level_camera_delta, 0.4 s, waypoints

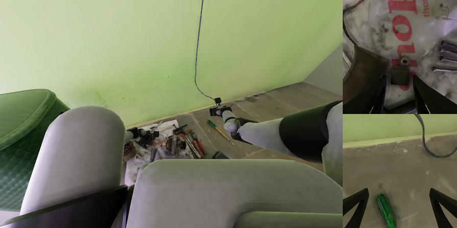R 401 596 627, 13 67 73, 98 -22 3, 89. L -175 726 392, 27 96 3, 9 0 -100, 38. Base. Camera 750, 0 71 70, 100 0 0

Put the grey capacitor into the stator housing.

R500500500500500500500 L501501499500501500492 B500500500
